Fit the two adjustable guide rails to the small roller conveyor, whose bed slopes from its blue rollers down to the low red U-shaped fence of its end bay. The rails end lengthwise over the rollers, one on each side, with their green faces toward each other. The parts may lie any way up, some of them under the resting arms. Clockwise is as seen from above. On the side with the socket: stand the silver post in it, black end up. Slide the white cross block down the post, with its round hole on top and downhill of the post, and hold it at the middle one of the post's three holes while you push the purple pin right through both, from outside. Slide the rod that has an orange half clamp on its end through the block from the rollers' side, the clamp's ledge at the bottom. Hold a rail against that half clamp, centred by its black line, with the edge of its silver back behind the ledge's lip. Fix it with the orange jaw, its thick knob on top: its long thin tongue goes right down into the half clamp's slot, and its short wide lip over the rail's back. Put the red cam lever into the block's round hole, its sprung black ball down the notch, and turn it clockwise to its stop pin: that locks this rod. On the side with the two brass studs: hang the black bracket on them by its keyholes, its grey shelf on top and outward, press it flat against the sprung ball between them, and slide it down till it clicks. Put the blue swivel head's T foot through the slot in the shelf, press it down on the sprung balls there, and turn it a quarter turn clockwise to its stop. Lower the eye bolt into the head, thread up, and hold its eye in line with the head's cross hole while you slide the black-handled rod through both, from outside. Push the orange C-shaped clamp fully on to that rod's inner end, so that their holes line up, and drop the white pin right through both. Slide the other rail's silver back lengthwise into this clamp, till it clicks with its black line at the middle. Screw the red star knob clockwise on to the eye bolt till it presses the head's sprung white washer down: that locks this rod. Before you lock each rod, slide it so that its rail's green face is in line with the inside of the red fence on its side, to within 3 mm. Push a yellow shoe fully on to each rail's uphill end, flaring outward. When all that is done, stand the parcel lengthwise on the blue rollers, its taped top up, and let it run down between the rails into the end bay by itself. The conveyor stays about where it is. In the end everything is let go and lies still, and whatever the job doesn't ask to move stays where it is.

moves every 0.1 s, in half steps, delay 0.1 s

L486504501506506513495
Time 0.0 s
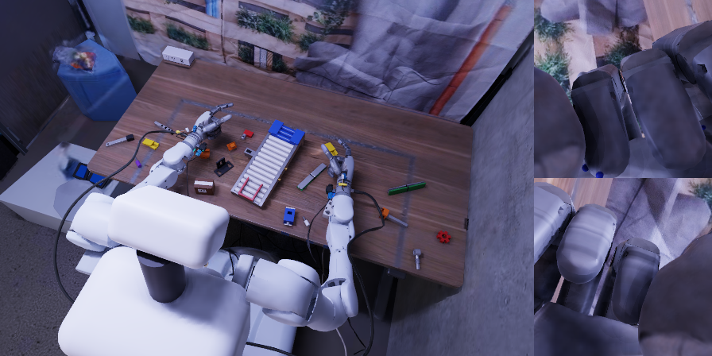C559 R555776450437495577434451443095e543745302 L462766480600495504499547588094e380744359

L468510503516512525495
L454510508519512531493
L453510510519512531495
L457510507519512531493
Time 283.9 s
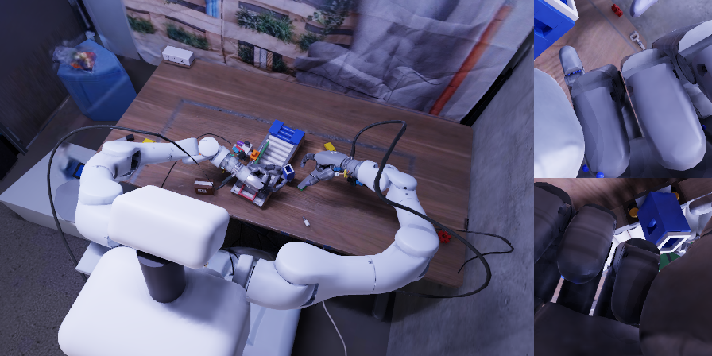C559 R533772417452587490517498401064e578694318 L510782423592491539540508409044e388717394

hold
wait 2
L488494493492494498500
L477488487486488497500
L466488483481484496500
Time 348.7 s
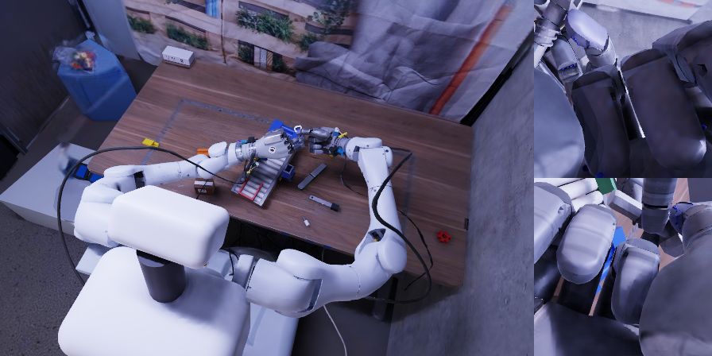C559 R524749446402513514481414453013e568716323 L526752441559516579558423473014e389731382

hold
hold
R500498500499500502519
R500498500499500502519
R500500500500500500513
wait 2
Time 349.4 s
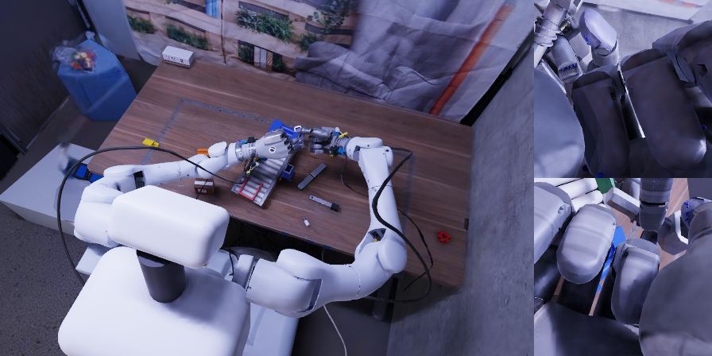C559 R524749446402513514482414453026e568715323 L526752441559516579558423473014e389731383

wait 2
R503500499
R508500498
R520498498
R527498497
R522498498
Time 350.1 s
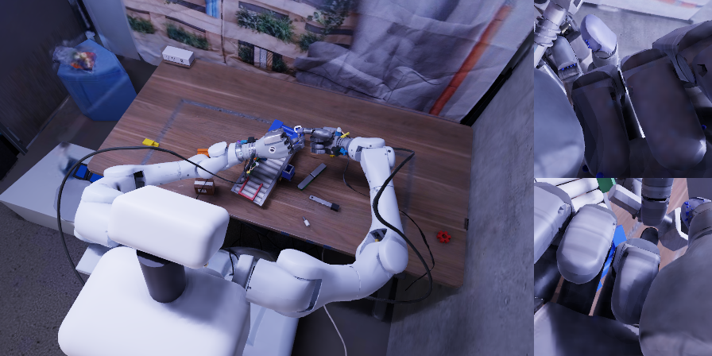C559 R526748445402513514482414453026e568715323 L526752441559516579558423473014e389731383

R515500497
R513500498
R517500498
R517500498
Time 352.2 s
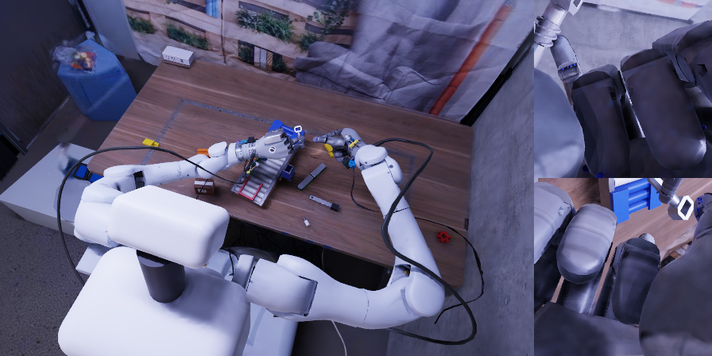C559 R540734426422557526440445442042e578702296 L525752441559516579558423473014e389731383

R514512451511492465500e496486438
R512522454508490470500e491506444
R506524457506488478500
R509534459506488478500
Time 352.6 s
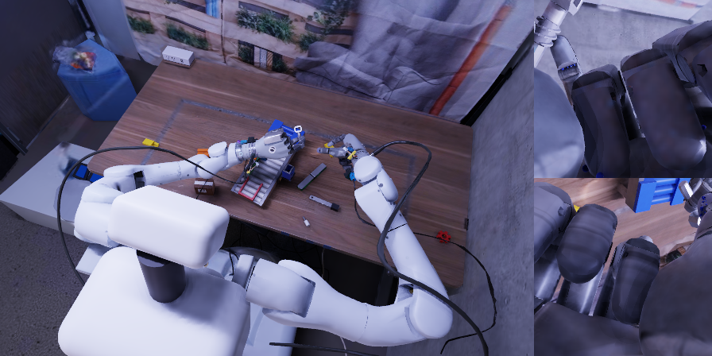C559 R544735417436572527433465434046e578698284 L525752441559516579558423473014e389731383

R512544459507488476500e481530445
R508564458505486480500e476546445
R504572461505486487500
R505568466503488490500
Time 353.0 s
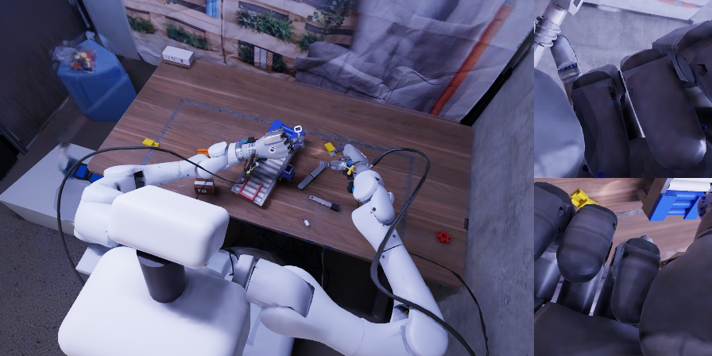C559 R546743411446580526435481426047e575702275 L525752441559516579558423473014e389731383

R511572469501492489500
R510574474501492489500
R508576474500490491500e480532475
R508580474500490491500e480534479
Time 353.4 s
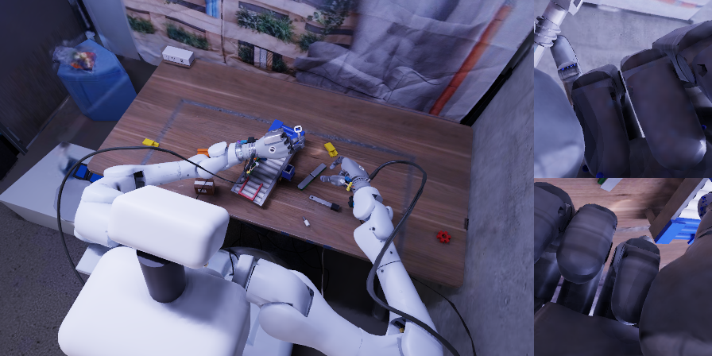C559 R548756406452584525440489421047e572705268 L525752441559516579558423473014e389731383

R504580477501492494500
R505574480501492494500
R505576480501492494500
R506576481501492494500
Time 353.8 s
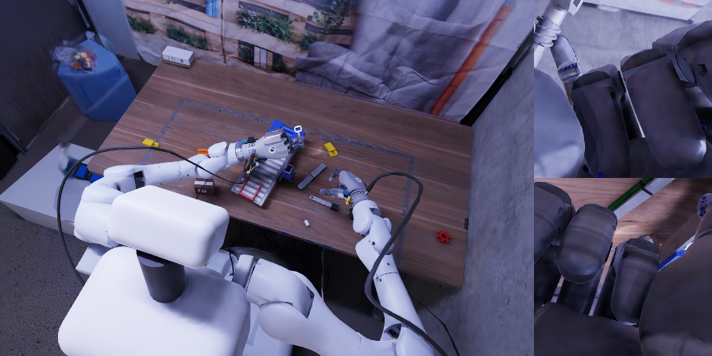C559 R549768403455586524445494417047e569710265 L525752441559516579558423473014e389731383

R505572480500492496500
R504546489e489520499
R504536493499496497500e489520499
R503532495502496497500
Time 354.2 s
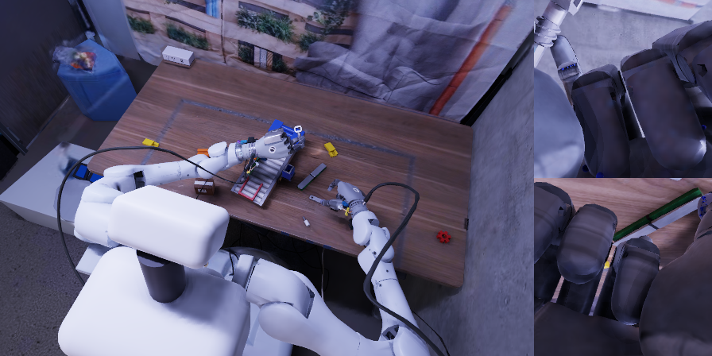C559 R550782400457588522449497414047e568712265 L525752441559516579558423473014e389731383

R504532493
R503528495501498498500
R502522497
R502516497
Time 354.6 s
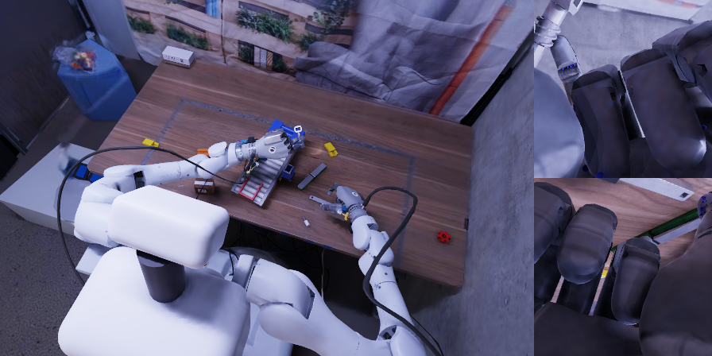C559 R551787398459588522451499413047e567715266 L525752441559516579558423473014e389731383

R502514497501498498500
R502516497
R502516497
R501512498500498500500
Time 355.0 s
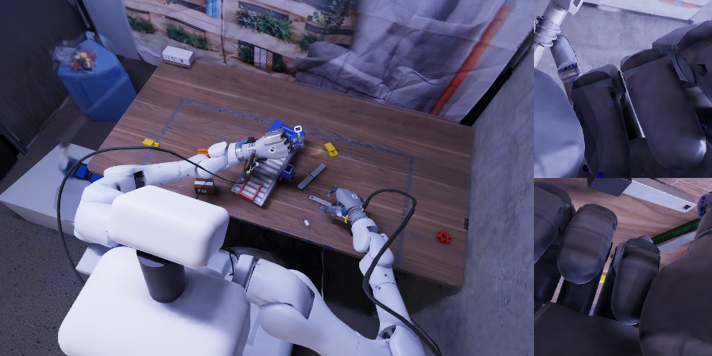C559 R551790398459589522453500412047e567715266 L525752441559516579558423473014e389731383

R500506500
hold
hold
hold
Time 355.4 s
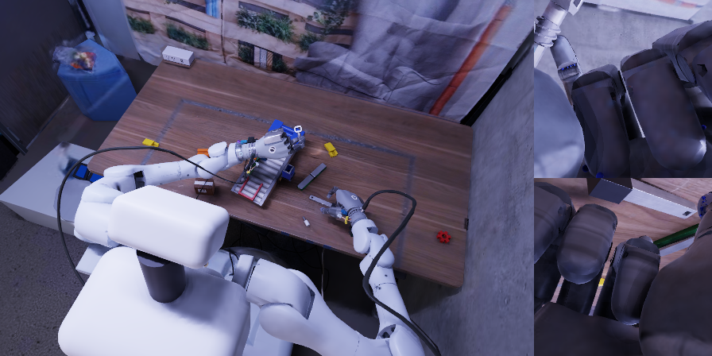C559 R551791398459589521453500412047e567716267 L525752441559516579558423473014e389731383

R508512509501500498493
R518522517501498498493
R520530521503498499487
R522532522503498499490
R513532514500498500493
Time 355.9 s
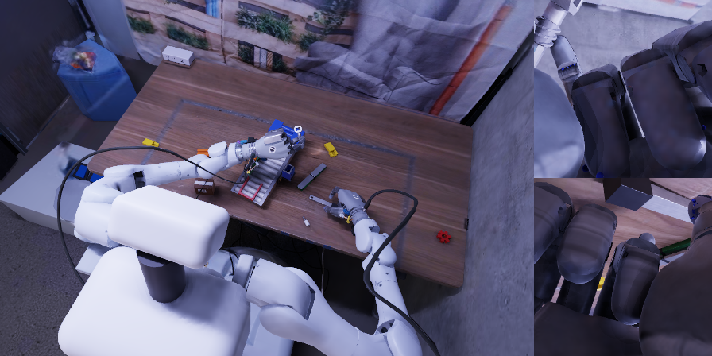C559 R554795400460589522455501411035e567718270 L525752441559516579558423473014e389731383

R507530508
R502524504
R499520502
R499514502
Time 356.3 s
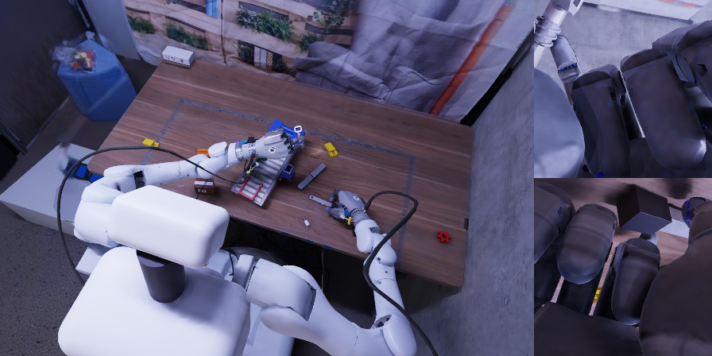C559 R556801402460589521456501410028e566722274 L525752441559516579558423473014e389731383

R499510502
R500506500
R499506497
R499506497500500500474
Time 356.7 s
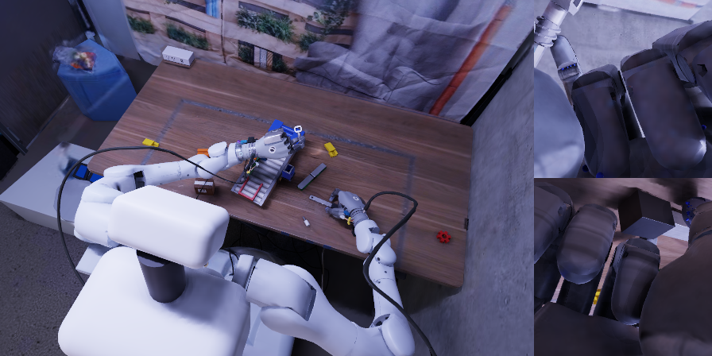C559 R556802402460589522456502410028e565723274 L525752441559516579558423473014e389731383

R499506497500500500474
R502506497498502499490
R502504497498502499490
R502504497498500499490
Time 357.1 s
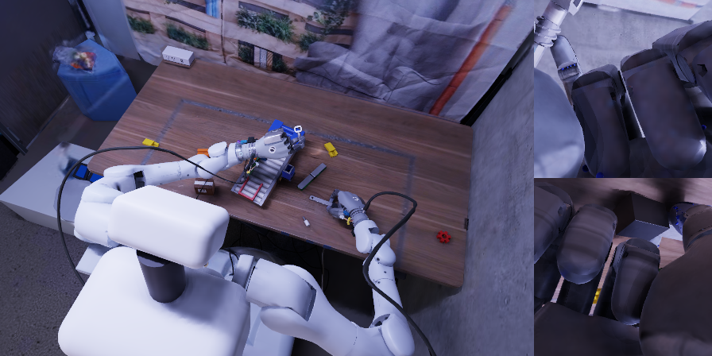C559 R555802402460589522455502410013e565723274 L525752441559516579558423473014e389731383

R502502497
R502500497
R502492497
R501486498
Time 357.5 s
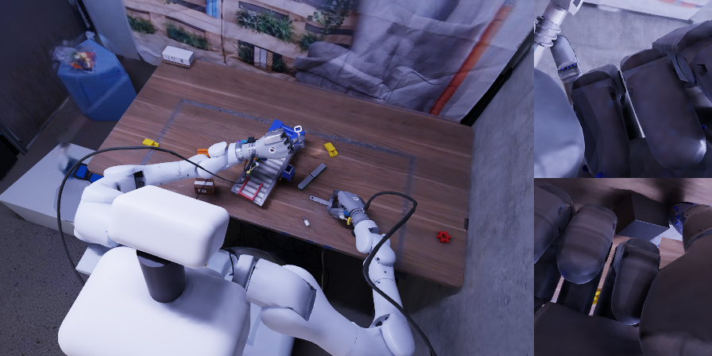C559 R555802402460589522456502410013e565723274 L525752441559516579558423473014e389731383

R500476500
R500470500
R501466498
R501466498
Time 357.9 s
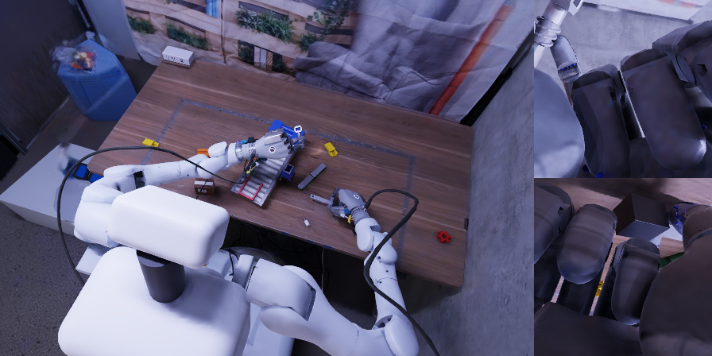C559 R555798402460589521456502410013e566721273 L525752441559516579558423473014e389731383

R500478500
R500492500
hold
hold
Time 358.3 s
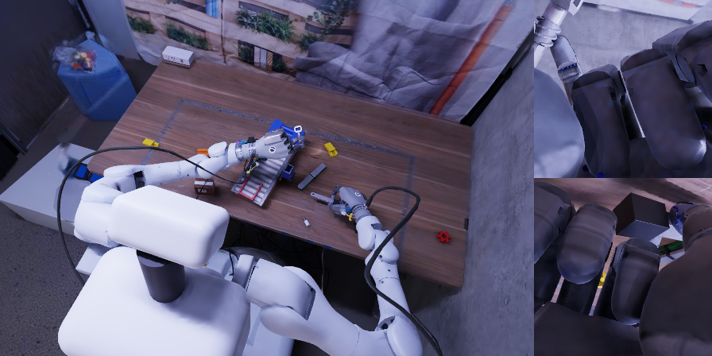C559 R555794402460589522456502410013e567719271 L525752441559516579558423473014e389732382

R490492501501508514490 L497502494486498492490
R479486504502516529490 L494504490472496484490
R475486504502520533490 L495506485468496479490
R473486503500520532490 L496506484468496479490
R473484503500520532490 L495506485467496481490
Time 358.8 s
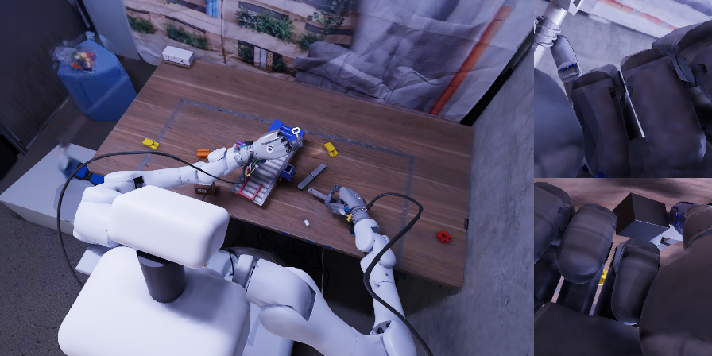C559 R552792403447580527447493416013e564722269 L524752439559524577550414489014e389735379

R472482505502520533490 L495506485467496481490
R472482505502520533490 L495504485465496480490
R475482504502520533490 L496506484465496480490
R475482504503520532490 L496504484467496481490
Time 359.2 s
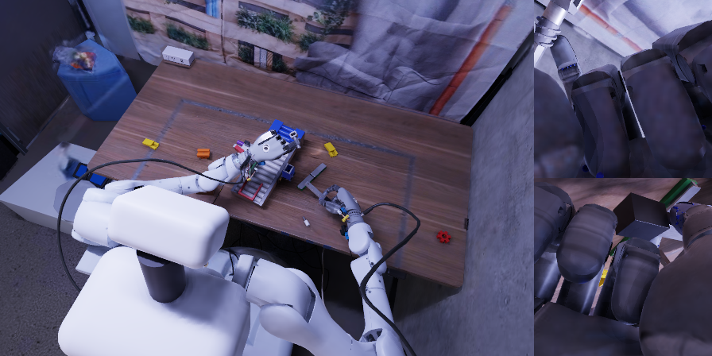C559 R546789404434566536438480424013e559726266 L523754438560534572537408513014e389739373

R475484504503520532490 L496504484467496481490
R472484505502518533490 L496504484466494478490
R472482505502518533490 L496504484466494478490
R475482504502520533490 L496504484467496481490
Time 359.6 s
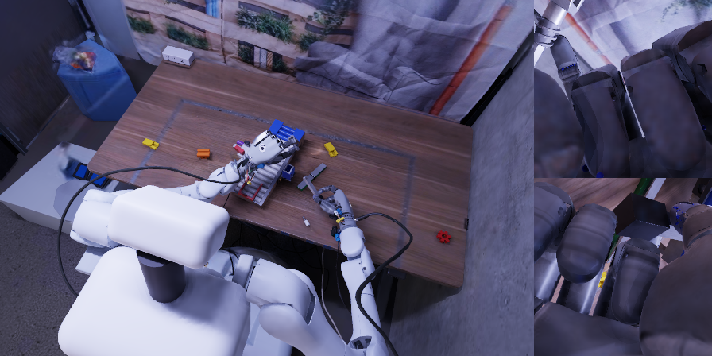C559 R541786405426549546435466432013e553731262 L521755435563542565524410536014e389743367

R473482503502520533490 L495502485467496481490
R473484503500520532490 L496504486467496481490
R472482505500520532490 L496506484465496480490
R472480505502520533490 L495504485465496480490
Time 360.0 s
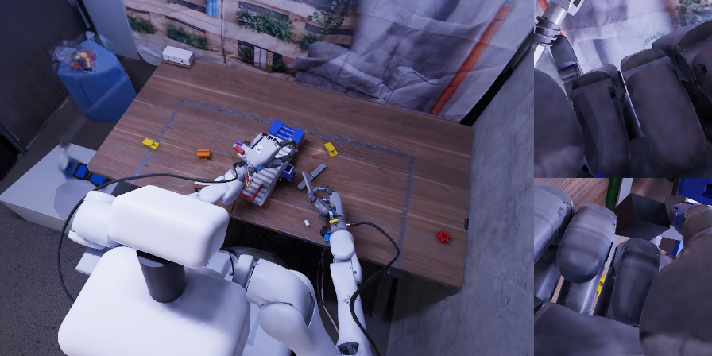C559 R536782406424531557435451442013e545736259 L520756433567548556510418557014e389746361

R472480505502520533490 L495504485465496480490
R473484503502520533490 L496504486467496481490
R468484503502518533490 L495504485467494481490
R468484503502518533490 L495504485465494480490
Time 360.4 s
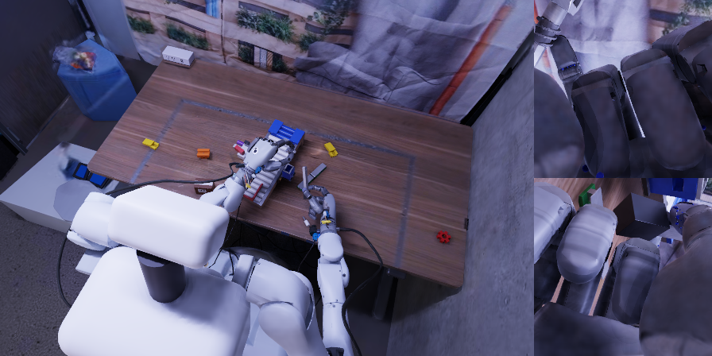C559 R531779407428513568440437450013e536740257 L519757431572551547498434575014e390749354

R468482503502518533490 L495504485465496480490
R468482503502520533490 L495504485467496481490
R468484504502520533490 L494502487468494479490
R468484504501518535490 L495502485466494478490
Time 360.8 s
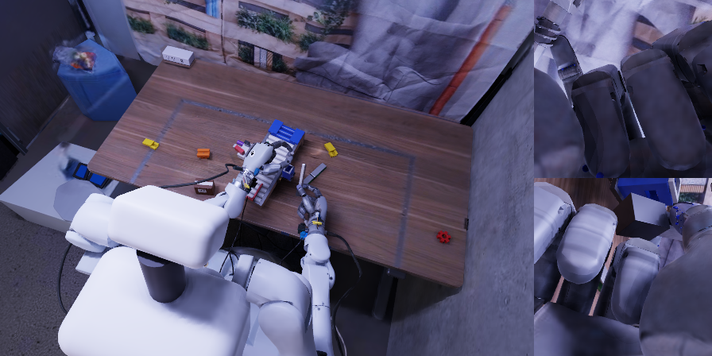C559 R526776408437497578450425457013e525744255 L517758428578550537487455588014e391751346

R468484504502518533490 L494504487465496480490
R470482504502520533490 L494502487465496480490
R468482503502518533490 L494502490467494481490
R478486502502510522490 L498500492481496489490
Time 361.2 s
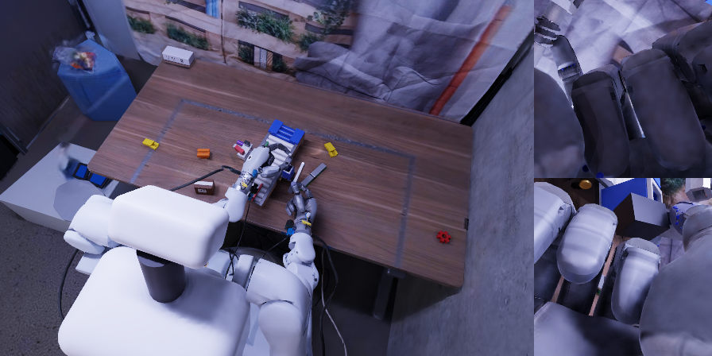C559 R521773408449485585461416462013e514746255 L516759426583547529480477595014e392753339

R490494501501504507490 L499508495491498495490
L498514499495500497490
L500518500495500497490
L500514500495500497490
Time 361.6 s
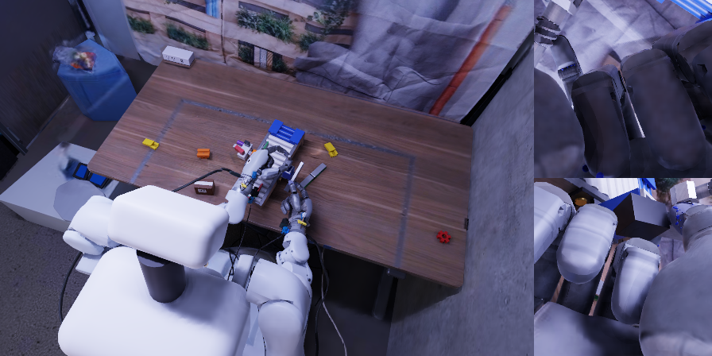C559 R519772409455480587467413463013e509746255 L516760425585546526478488597014e393754336

L500514500
L500514500497498498490
L500514500497498498490
L501506498
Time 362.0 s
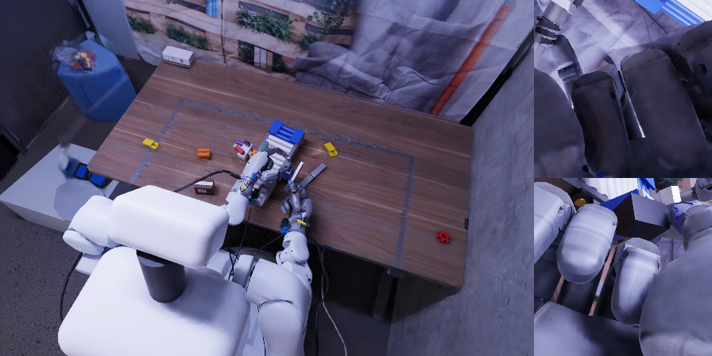C559 R519772409455480587467413463013e509746255 L516764425586545525477491597014e394754335

hold
hold
hold
L499502502501498498490
L500506504502494501490
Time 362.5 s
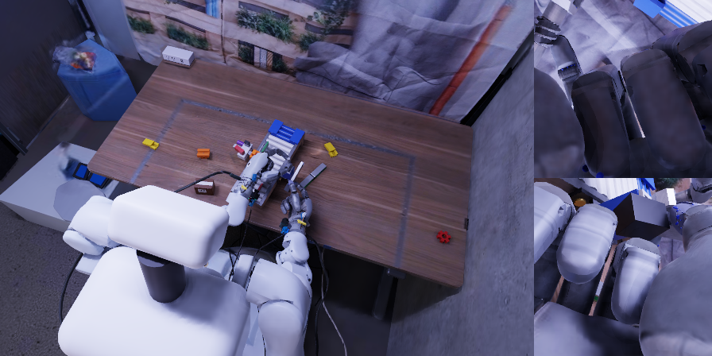C559 R519772409455480587467413463013e509746255 L516765425586545525476492597014e394754335

L501508503
L504506498
L501506498
L501504498
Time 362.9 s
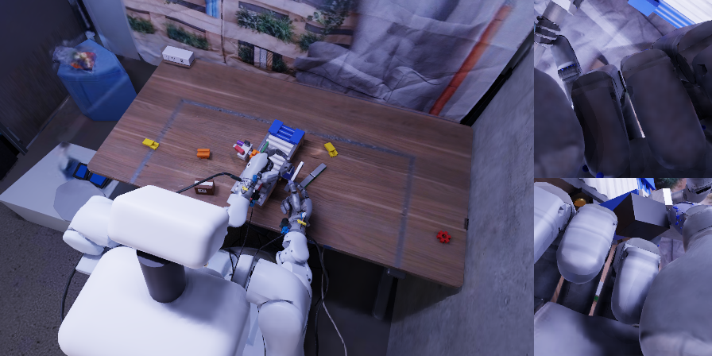C559 R519772409455480587467413463013e509746255 L515766426585545527474491596014e395754334

L503506499
L503508499
L503510499
L501512498
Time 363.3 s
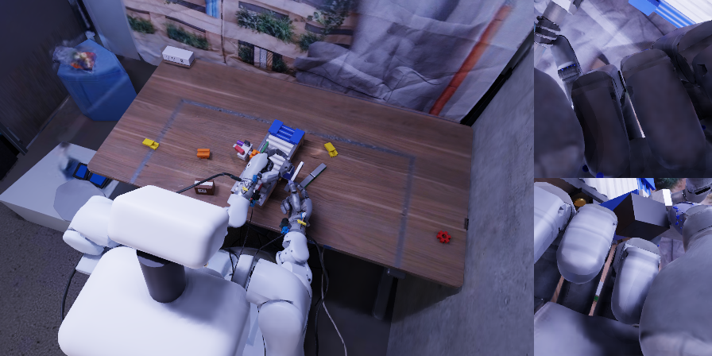C559 R519772409455480587467413463013e509746255 L516766426585544528474491596014e396754334

L501512498
L501512498
L501512498
L501512498
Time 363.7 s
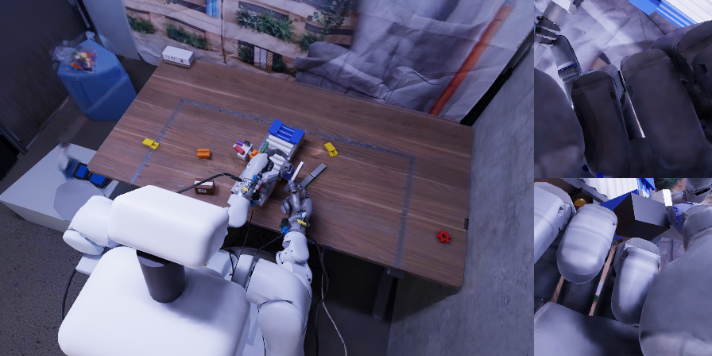C559 R519772409455480587467413463013e509746255 L516766426586544528474490596014e396754334

L501512498
L501510498
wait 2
L499506502
L499512502
L500516504
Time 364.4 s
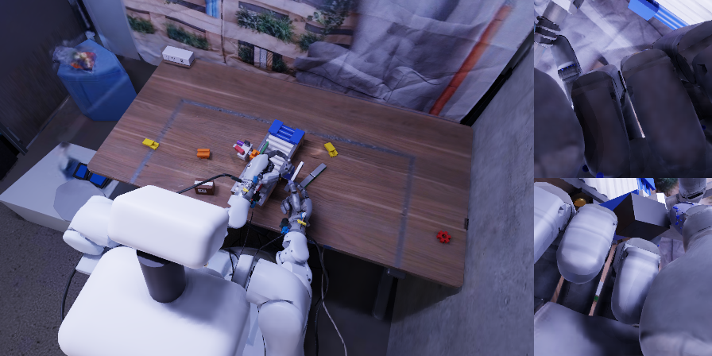C559 R519772409455480587467413463013e509746255 L516767426585545527474491596014e396754334

L500522504
L498528503
L498532503
L498528503
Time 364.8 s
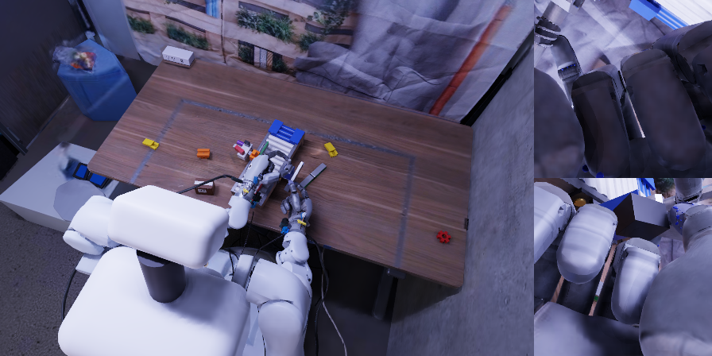C559 R519772409455480587467413463013e509746255 L516768426586543528474490596014e397754335

L498532503
L496538502
L496538502495498504490
L495542501494498506490
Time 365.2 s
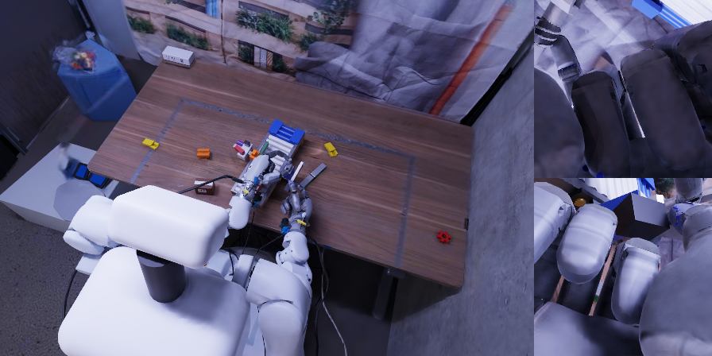C559 R519772409455480587467413463013e509746255 L517768426587541528474489596014e397754335

L494546503494498506490
L494546503493500508490
L494548503493500508490
L495548501493500508490e503500490
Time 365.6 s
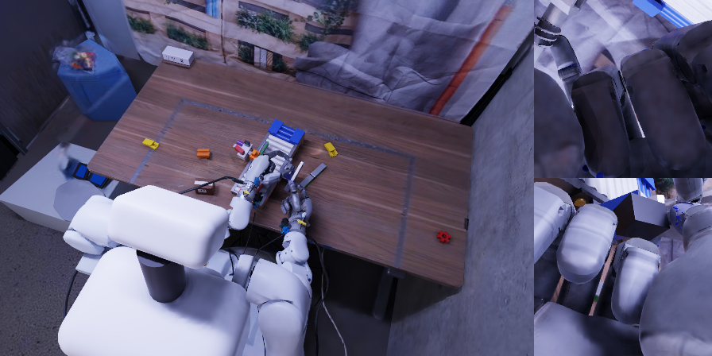C559 R519772409455480587467413463013e509746255 L517768426587540529473488596014e398754335

L493548501492500509490e504502489
L491548500492500509490
L491548500492500509490
L491548500492498509490
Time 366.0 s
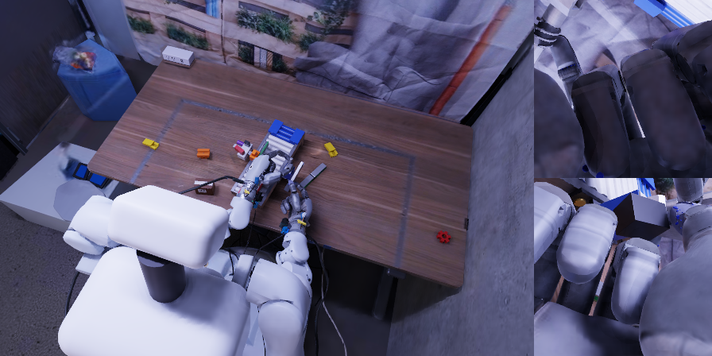C559 R519772409455480587467413463013e509746255 L517768426587540529474488596014e399754335

L490546501492498509490
L490546501492500509490
L491548500492500509490
L491546500492500509490
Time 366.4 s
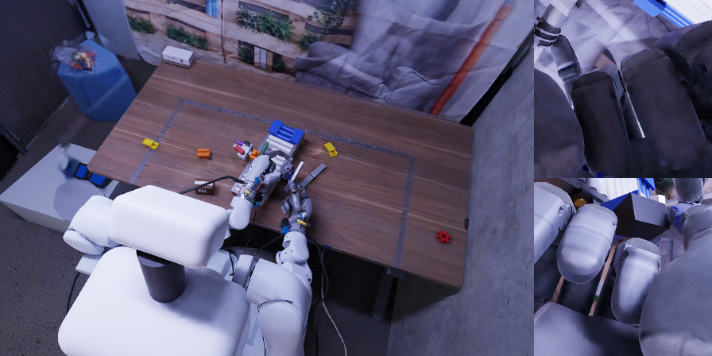C559 R519772409455480587467413463013e509746255 L517768426587540529474488596014e399754334

L490536501494498506490
L490536501494498506490
L491536500494498506490
L491536500494500506490
L491536500494500506490
L491536500494500506490
L491536500495500509490
